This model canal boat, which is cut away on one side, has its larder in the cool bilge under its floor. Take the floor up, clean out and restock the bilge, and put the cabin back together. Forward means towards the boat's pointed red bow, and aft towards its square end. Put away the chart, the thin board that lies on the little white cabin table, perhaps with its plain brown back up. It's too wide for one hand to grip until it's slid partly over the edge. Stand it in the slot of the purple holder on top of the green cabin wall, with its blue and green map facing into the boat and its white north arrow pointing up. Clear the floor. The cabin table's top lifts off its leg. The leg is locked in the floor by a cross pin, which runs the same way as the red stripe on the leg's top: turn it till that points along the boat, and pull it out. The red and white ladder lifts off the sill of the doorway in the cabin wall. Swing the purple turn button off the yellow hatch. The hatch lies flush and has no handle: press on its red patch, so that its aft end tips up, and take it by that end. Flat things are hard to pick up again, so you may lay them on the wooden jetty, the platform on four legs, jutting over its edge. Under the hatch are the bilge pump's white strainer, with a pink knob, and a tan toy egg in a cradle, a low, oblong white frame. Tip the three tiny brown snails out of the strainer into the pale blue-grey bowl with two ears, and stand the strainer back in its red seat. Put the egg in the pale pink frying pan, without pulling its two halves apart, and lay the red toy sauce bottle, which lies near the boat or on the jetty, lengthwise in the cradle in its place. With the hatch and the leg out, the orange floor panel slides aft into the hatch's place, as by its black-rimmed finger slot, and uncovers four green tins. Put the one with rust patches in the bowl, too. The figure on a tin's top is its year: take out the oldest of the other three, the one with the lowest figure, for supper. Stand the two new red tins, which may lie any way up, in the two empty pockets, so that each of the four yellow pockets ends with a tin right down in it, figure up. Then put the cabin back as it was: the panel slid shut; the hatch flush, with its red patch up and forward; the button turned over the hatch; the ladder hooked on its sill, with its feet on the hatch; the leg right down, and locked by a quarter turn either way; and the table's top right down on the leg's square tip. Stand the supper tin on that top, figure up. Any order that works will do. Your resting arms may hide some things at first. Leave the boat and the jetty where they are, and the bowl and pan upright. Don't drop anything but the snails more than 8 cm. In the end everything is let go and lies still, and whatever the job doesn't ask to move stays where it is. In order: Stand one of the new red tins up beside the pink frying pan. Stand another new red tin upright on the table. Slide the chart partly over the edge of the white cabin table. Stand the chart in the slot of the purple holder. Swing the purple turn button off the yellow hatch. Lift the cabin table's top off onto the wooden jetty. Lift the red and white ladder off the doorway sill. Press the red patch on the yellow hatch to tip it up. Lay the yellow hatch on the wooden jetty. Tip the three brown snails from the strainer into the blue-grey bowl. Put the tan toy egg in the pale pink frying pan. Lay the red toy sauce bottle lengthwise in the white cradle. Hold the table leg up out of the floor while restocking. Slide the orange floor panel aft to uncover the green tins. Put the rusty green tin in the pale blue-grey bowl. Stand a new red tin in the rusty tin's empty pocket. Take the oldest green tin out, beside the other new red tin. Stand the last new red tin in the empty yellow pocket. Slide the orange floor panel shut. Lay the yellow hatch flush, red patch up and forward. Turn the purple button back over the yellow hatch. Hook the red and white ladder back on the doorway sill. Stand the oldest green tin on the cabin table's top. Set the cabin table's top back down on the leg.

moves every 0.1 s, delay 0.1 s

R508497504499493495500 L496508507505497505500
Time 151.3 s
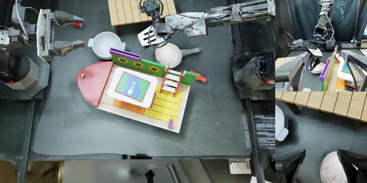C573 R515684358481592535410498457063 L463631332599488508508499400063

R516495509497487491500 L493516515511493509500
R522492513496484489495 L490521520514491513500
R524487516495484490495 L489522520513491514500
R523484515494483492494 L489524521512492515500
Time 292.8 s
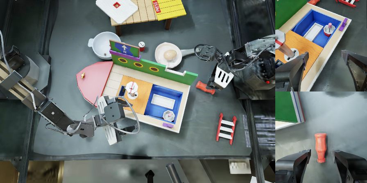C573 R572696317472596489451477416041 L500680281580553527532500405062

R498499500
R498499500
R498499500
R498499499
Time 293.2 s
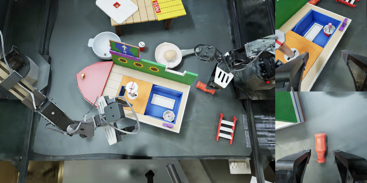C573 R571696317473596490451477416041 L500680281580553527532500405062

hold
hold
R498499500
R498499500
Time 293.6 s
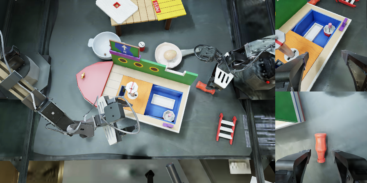C573 R571696316473596490451477416041 L500680281580553527532500405062

hold
R499498500
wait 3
R498506499
R496511499
R497512499
R500512499
R502512499
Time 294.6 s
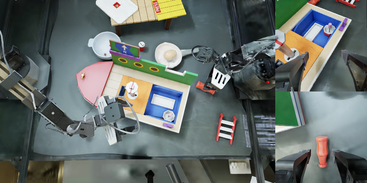C573 R569698316471595490451476416041 L500680281580553527532500405062

R502512499
R503512499
R504512499
R504513499
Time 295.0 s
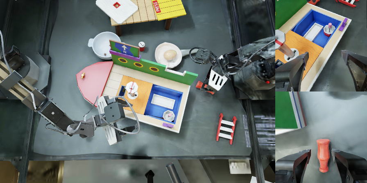C573 R567701316471595490451476416041 L500680281580553527532500405062

R505510500
R506507500
R507505500
R508505501
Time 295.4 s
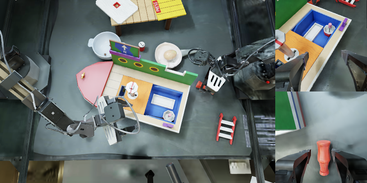C573 R567702316471595490451476416041 L500680281580553527532500405062

R507504501
R507504501
R505503501
R503502501
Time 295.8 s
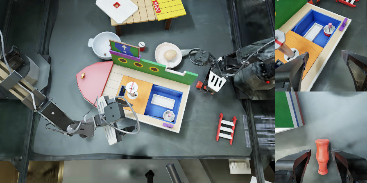C573 R568703316472595490451477416041 L500680281580553527532500405062

R502501500
hold
hold
R500500500500500500474
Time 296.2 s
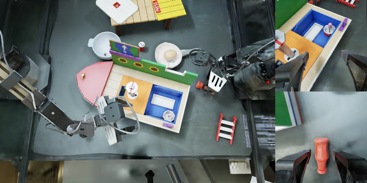C573 R569704316472596490452477416041 L500680281580553527532500405062

R500500500500500500474
R500500500500500500485
R500500500500500500490
R500500500500500500490
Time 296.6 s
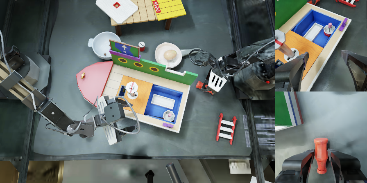C573 R569704316472596490452477416026 L500680281580553527532500405062

R500500500500500500490
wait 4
R500485500
R500471500
R497456496501496498490
R494448491503493495490
R494449485506489491490
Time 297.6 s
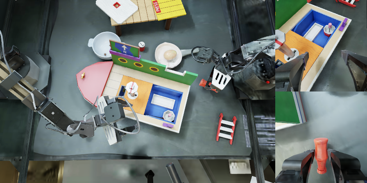C573 R570695315476597490452479414025 L500680281580553527532500405062

R494452482508486488490
R488459477509484488490
R483465473509484488490
R475477470506485492490
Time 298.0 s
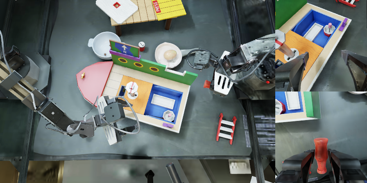C573 R569680308492600496466494406025 L500680281580553527532500405062

R470485469503487495490
R467490469501488498490
R475492477500492500490
R475493476499492501490
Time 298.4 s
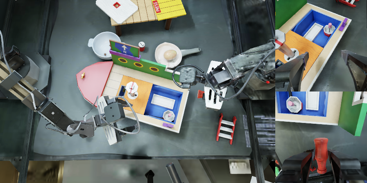C573 R561677298501600500480501402025 L500680281580553527532500405062

R471494473498492501490
R470494471498491502490
R479493481498471502490
R489493490498450502490
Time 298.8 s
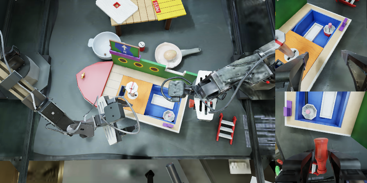C573 R553677291501600500494500400025 L500680281580553527532500405062

R494493495498439502490
R496493496498437502490
R496493496498437502490
R496493496498438502490
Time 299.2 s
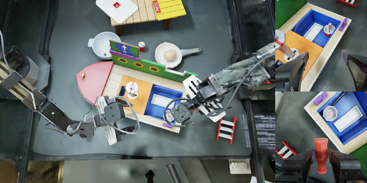C573 R552677290501600500564499423025 L500680281580553527532500405062

R496493495498438502490
R496492495498437502490
R496493496498437502490
R496492496498437502490
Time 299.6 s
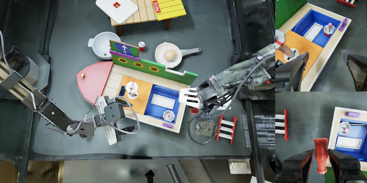C573 R551677290501600500600499494025 L500680281580553527532500405062

R497492496498438502490
R497492496498437502490
R487495500500455497490
R476498505503472493490
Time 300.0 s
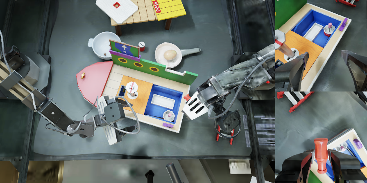C573 R550677289502600500574499567025 L500680281580553527532500405062

R467501509505482490490
R464501512505484490490
R463502513503484489490
R462501512502484490490
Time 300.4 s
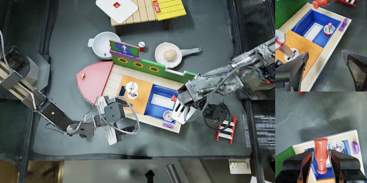C573 R541680292513599508551486585025 L500680281580553527532500405062

R465506514501485490490
R469510513501486491490
R478506510500491495490
R489508507500496498490
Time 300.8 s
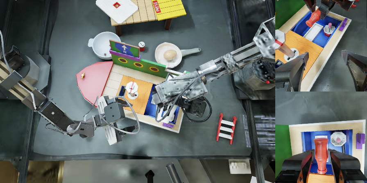C573 R530686296524596514532478592025 L500680281580553527532500405062

R496509504
R498510504
R500506504
R501504504
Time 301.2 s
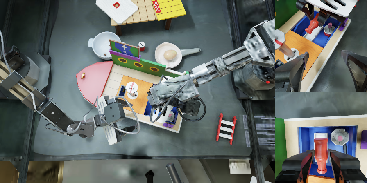C573 R529691296525596515529478593025 L500680281580553527532500405062

R501503504
R501503504
R501503505
R502503505
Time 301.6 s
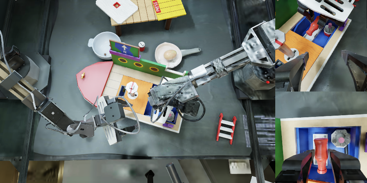C573 R529694297524596515529478593025 L500680281580553527532500405062

R501502504
R501502504
R500499503
R500496503
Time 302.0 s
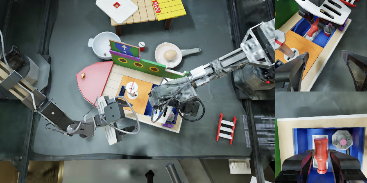C573 R530697297524596515529478593025 L500680281580553527532500405062

R499494503
R500494503
R499494503
R499494503
R499494502
R500495502
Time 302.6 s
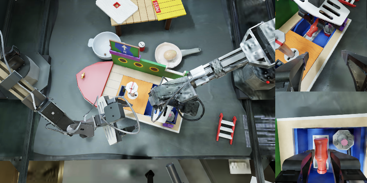C573 R530697298525596515529478593025 L500680281580553527532500405062

R500495500
R499495500
R499496500
R499498499
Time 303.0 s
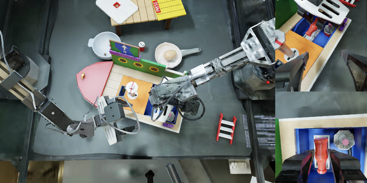C573 R530696298525596515529478593025 L500680281580553527532500405062

R499498499
hold
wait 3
R500504501
R500508502499501501490
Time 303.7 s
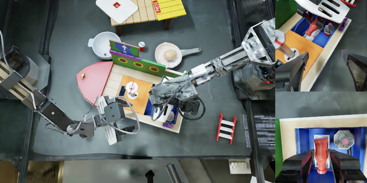C573 R530696298524596515529478593025 L500680281580553527532500405062

R500510503
R501510503498501500490
R502510503
R503512503
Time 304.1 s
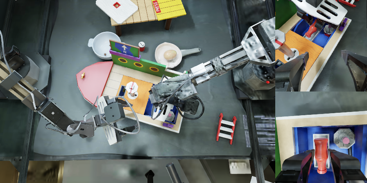C573 R529698299523597513531480593025 L500680281580553527532500405062

R503512503
R503510502
R503508502
R503507502
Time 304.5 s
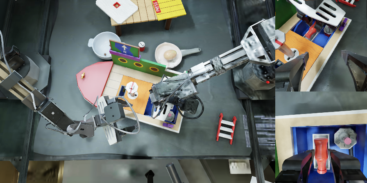C573 R529699299522597512531481593025 L500680281580553527532500405062

R503507502
R503507502
R503507502
R503506502
R502505501
R501503500
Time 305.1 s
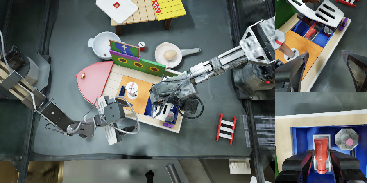C573 R530700299523597512531481593025 L500680281580553527532500405062

hold
hold
hold
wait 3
R500500500500501500514 L491499507503501507500
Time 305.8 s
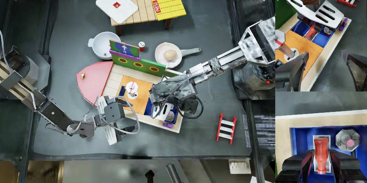C573 R530701299524596513531480593025 L500680281580553527532500405062

R500500500500501500509 L483500514507503513500
R499491498500500500505 L477496519506505517492
R498482497 L475496522505505518492
R496468495 L474496523503506517490
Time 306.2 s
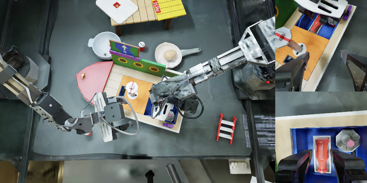C573 R530701299525596513531480593034 L494680285573563527524513404058

R492457493 L474497522501506517494
R493462493499500503500 L481498516499504512500
R489461495498499506512 L483499515498504510494
R485457496496498508512 L482499514498506510494
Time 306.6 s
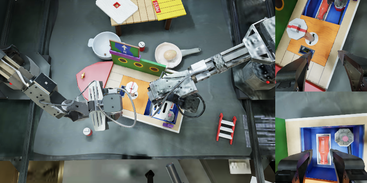C573 R529691299526596513531479593036 L487679291562575524514520403049

R482453497495498509508 L481498515498506511500
R480452500495498510510 L480498517497506510494
R478453503495499511509 L478498517496507510494
R477453504495499511505 L478499517495508510500
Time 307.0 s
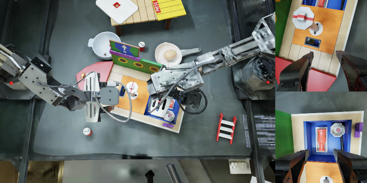C573 R524679298518598509530486594051 L480678296553583518502520402042

R471459506495499510500 L477500518494508508495
R465464508496499509500 L477499518493508507495
R463469509496500508500 L477499517493508506500
R462480509497500506500 L477499517492508504500
